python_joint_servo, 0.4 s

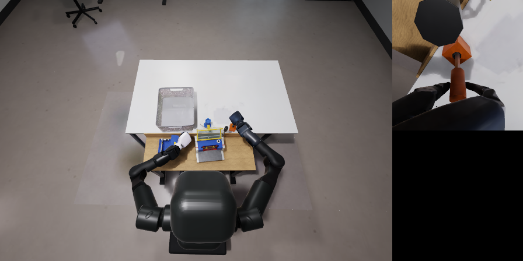R joints -61 -46 58 12 -47 5 38, 578 -274 123, 20 -28 -94, 82 58 0, 21, tips -17 97 165, -18 137 178, -22 93 113, -40 97 114, -58 100 109. L joints -42 33 -54 -10 82 -4 -33, 479 97 37, 54 31 -78, 51 -86 0, 36, tips -11 106 156, -12 166 164, 3 107 105, 22 112 108, 41 115 108. Camera 80 18 1116, 40 -1 -92, 0 -100 1
right.servo_j([-1.073, -0.801, 1.013, 0.205, -0.824, 0.083, 0.660])
right.gripper.move(0.021)
right.move_thumb(-0.017, 0.097, 0.165)
right.move_index(-0.018, 0.137, 0.178)
right.move_middle(-0.022, 0.093, 0.113)
right.move_ring(-0.040, 0.097, 0.114)
right.move_little(-0.058, 0.100, 0.109)
left.servo_j([-0.726, 0.583, -0.939, -0.168, 1.438, -0.077, -0.570])
left.gripper.move(0.036)
left.move_thumb(-0.011, 0.106, 0.156)
left.move_index(-0.012, 0.166, 0.164)
left.move_middle(0.003, 0.107, 0.105)
left.move_ring(0.022, 0.112, 0.108)
left.move_little(0.041, 0.115, 0.108)

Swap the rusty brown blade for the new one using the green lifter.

right.servo_j([-1.106, -0.810, 1.001, 0.214, -0.803, 0.055, 0.687])
right.gripper.move(0.000)
right.move_thumb(-0.017, 0.097, 0.166)
left.servo_j([-0.724, 0.595, -0.945, -0.062, 1.447, -0.099, -0.446])
left.gripper.move(0.000)
left.move_thumb(-0.011, 0.110, 0.155)
left.move_index(-0.012, 0.157, 0.164)
